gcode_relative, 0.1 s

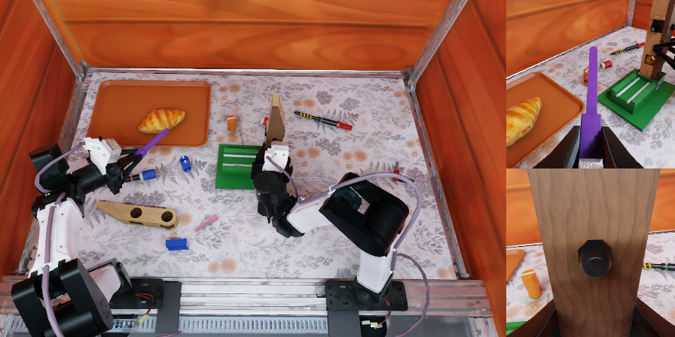R 362 -67 141, 99 -6 -10, -7 -100 -6, 42. L 288 268 211, 65 -72 -25, -74 -67 -2, 14. Camera -146 5 957, 48 -2 -88, 0 -100 3

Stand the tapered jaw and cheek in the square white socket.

T1 G91 G1 X-0.1 Y0.2 Z0.5 A-0.3 B-0.1 C0.1 S39.5
T2 G91 G1 X0.0 Y0.0 Z0.0 A0.0 B0.0 C0.0 S0.0
